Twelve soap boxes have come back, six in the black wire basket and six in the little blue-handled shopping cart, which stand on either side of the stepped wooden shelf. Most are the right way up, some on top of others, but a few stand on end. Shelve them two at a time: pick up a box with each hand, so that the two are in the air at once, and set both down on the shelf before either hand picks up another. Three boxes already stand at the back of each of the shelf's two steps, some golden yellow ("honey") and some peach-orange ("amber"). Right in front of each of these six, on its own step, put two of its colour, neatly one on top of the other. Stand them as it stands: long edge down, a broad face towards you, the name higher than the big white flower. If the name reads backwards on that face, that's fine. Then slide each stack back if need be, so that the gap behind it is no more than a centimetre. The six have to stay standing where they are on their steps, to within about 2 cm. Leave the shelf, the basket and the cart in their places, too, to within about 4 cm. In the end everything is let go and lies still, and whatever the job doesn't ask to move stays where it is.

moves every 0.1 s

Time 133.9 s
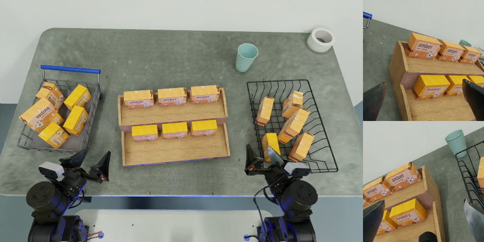C565 R561677314474521594585551512089 L442678311540519589585457471088

R504501503498501499483 L495499502499501502484
R508502505496503498483 L489498505498503504484
R515501509492505496481 L481494509496507508481
R521502513489507495489 L476490512495510511488
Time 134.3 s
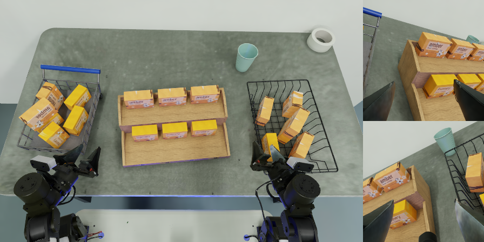C565 R566678317481530594587549502065 L435677314540528588588460473065

R515502510492504496494 L485492508498509509494
R514503509492504495500 L485494507498510510500
R518503512490505495500 L477494511496510511500
R519503512490506495500 L476495511496509511500
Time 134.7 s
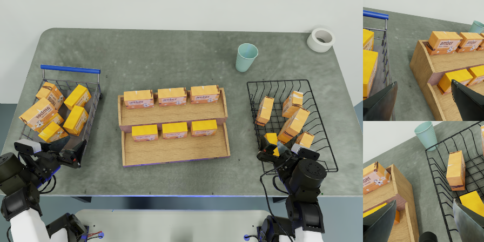C565 R572680321489543590589544490062 L426675319543538582589468468062

R521503512489507494500 L477497511496510511500
R523503513488508493500 L474496512495511512500
R522503512490507494500 L476497511495510511500
R522504511489507494500 L476499511495509511500
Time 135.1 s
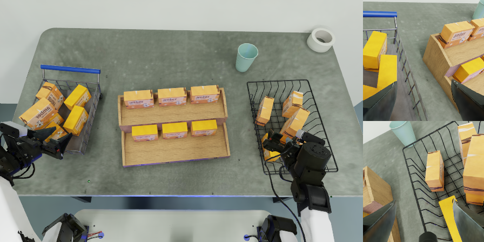C565 R580681326501556583590535476062 L415673324546550573589478460062

R523504513488508494500 L472500513494509512500
R522504512489508494500 L475501512494508510500
R522504511489508494500 L475502511493508510500
R524503512488508494500 L472502513493508511500
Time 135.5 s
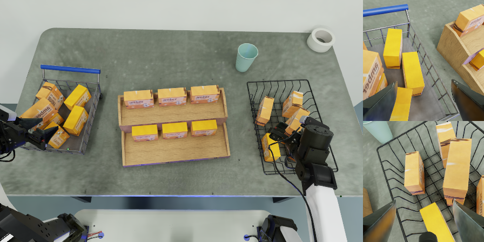C565 R588683331513567573589524462062 L404673330544562565587488453062

R522503511489507495500 L475503512494508510500
R522504510489507495500 L476504512493508509500
R521504510489507494500 L476503512493507508500
R519504509490507494500 L478504511494507507500
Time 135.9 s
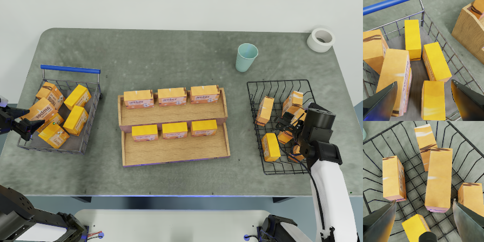C565 R596684336523576561587512452062 L393673336540573556584495446062

R513503505493505496500 L488504506495505504500
R510502505494504497500 L491504504496504503500
R510502505495503498500 L491503505496504503500
R510502505495503498500 L491504506496504502500
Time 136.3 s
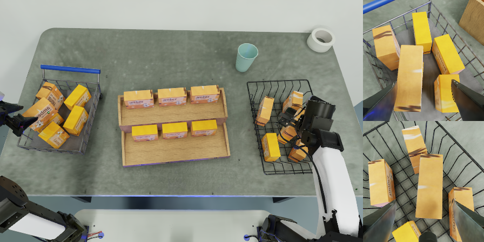C565 R600684338528579555585506447062 L388673338537577551582499443062

R508502503495503498500 L494504504497503501500
R507502503496503498500 L496503503497503501500
R505502502497502498500 L498502502498502501500
R505501502497502498500 L498503502498502500500
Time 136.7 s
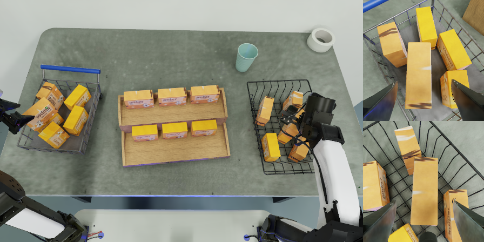C565 R602685339531580550583502445062 L385674339535580549581501441062

R506501503497502498500 L497503503497502500500
R506501503497502499500 L496504504497502500500
R504501502498502499500 L499504502498502500500
R503501500 L501503500
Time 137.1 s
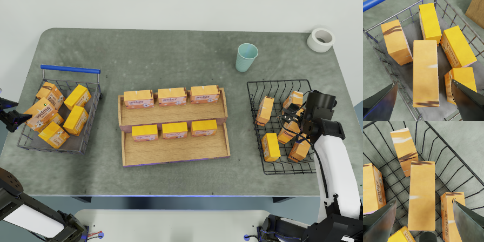C565 R604685340533581548583500444062 L383674340534581547580502440062

L502503500
L503503500
L503503500
L503503500
L502502500
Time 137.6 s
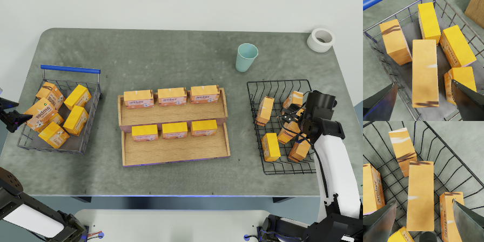C565 R604685340534581547582499443062 L383675340535582546579501439062

hold
hold
hold
hold
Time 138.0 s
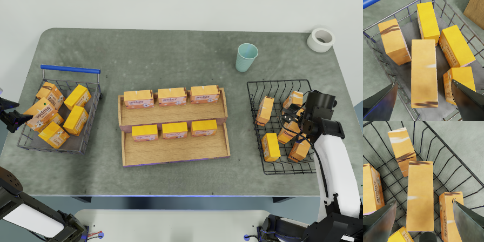C565 R604685340534581547582499443062 L384675340535581546579500439062

hold
hold
R500503502 L502504502
R501507504 L504507503
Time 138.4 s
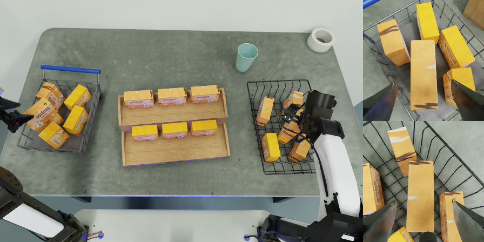C565 R604686340534582547582499443062 L384676341536581546579500438062

R502513508 L506514507500499499500
R504518509 L507517510
R505517509 L506516510
R505514509 L504514509
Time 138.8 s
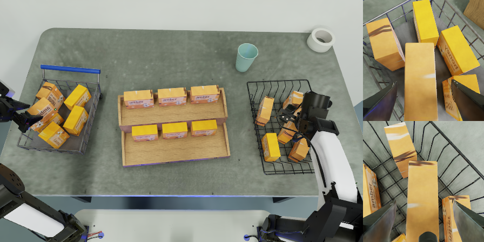C565 R605692343534582546582499442062 L387683343538581545579498438062

R504510507 L502510507502499500500
R503509505 L501507505
R502506504 L501504504
R501506503 L501503503
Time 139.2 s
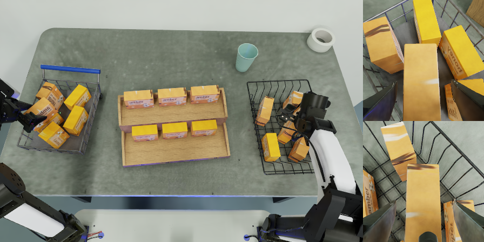C565 R606695345535581547581499442062 L388686345538580546579498438062

R500503502501499501460 L500501502501499501460
R500502501501499501460 L500500501501499501460
R500502501501499501472 L499499501500499501471
R500502500500499500485 L499499501500499501485
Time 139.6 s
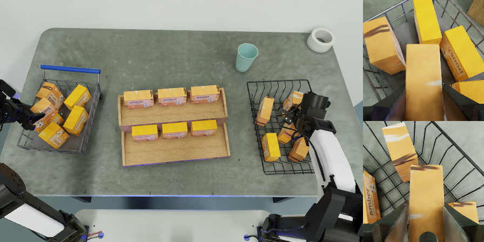C565 R606695345534581548582500442034 L389686345537580546579499439034

R500501499500499500486 L499499500500499501486
R500501499500499500486 L499499500500499500486
R500501499500500500486
R500496499 L499494500
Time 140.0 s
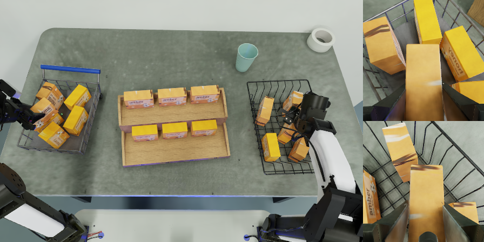C565 R606695345534581548582500443034 L388686345537580546579499439034

R500491499 L499489500
R500481499 L500480500
R500473501 L500475500
R501478502 L501483499
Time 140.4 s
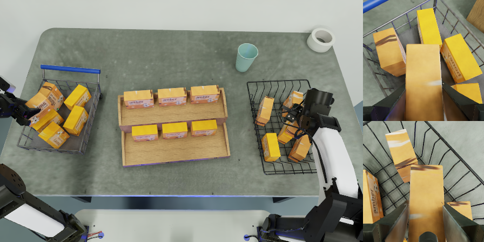C565 R606690345533582547582500443034 L388679346536580547579500439034

R501490501 L501495498
R500496500 L501501498
R500495502
R500495502
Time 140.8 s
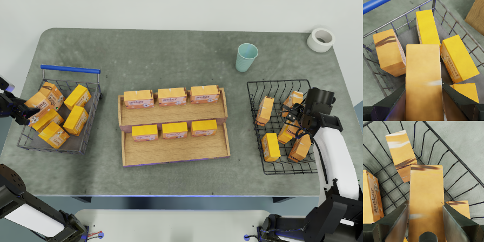C565 R606689344533582546582499443034 L388678346536581547579499439034

R501495502
R500495502
R500496502
R500498501
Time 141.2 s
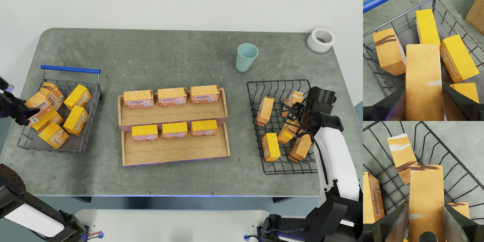C565 R606688345533582547582500443034 L388678345537581547580499439034

hold
hold
R496499501500497499490 L503498501501501500490
R491498501500494499490 L505497501
R481497500501488499490 L509495500501503501490
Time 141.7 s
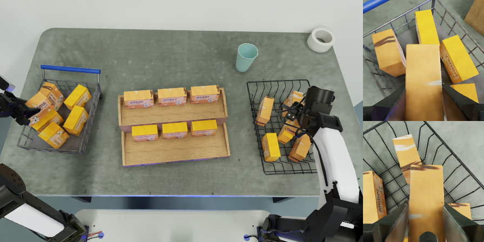C565 R604687345532581549585499447034 L389678346537581546579499439034

R473498500501484499490 L513493500501504501490
R466498501501480499490 L519491499502506501490
R465497501501478498490 L522490499502507501490
R464497500501478498490 L526490499503508502490
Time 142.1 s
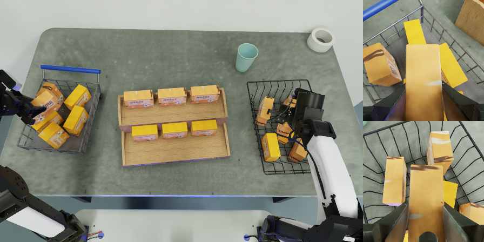C565 R592685345521579557595497469034 L396675345539580545575501434034

R463496500501478498490 L530492498503509502490
R462497500501477498490 L531494498503509502490
R463497500501477498490 L531495498503509502490
R463497500501477498490 L530497498504509502490
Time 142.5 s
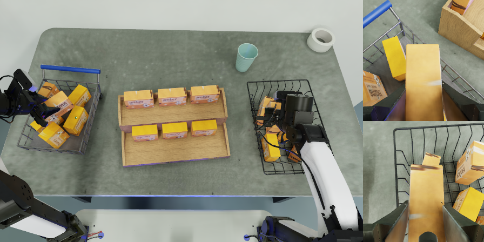C565 R579683345507578562600494496034 L408673344544580542566503425034

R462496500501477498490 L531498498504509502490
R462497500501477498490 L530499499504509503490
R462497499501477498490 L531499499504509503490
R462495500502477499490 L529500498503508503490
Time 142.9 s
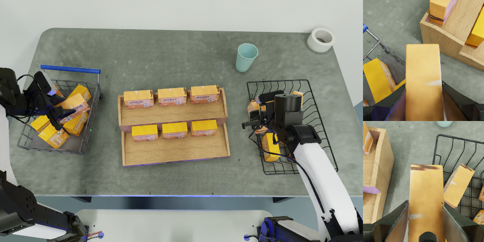C565 R565682345492577563597490524034 L421673343548579539556507418034

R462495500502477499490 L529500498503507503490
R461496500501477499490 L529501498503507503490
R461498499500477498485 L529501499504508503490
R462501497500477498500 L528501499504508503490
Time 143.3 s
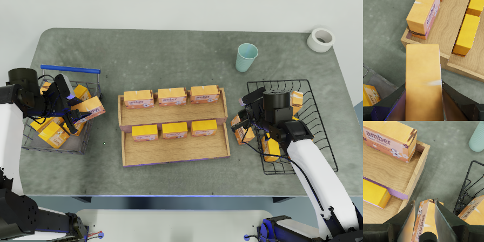C565 R551679346476575562586486549020 L433674342551579536546510412034

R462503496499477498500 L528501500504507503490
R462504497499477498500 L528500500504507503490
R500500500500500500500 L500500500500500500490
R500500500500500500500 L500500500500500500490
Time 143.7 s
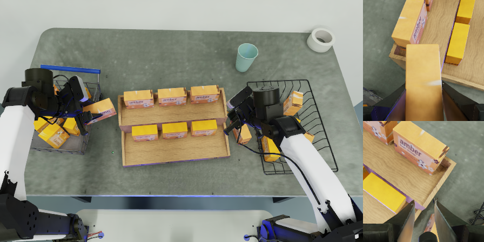C565 R544678347469575559577483562020 L439675341552578534541511410034

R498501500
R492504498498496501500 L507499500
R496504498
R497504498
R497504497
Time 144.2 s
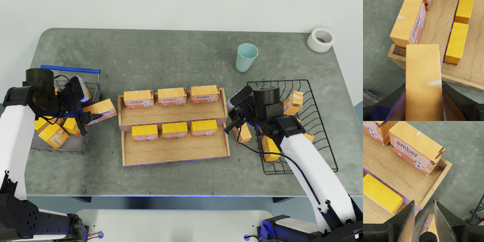C565 R543678347469574559576482562020 L441675341553579533540511409034

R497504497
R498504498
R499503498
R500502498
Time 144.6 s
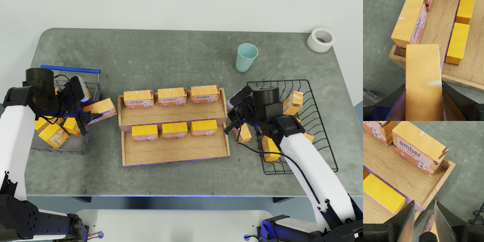C565 R543678347467575558576484563020 L441675341552578534540512409033

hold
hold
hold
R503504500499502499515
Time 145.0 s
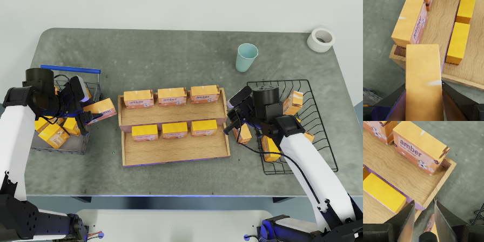C565 R543679346467575557575484564023 L440675341552578534540512409033

R504507500497504499515
R509514500493509497525
R514519500491512497518
R517522500489515496510
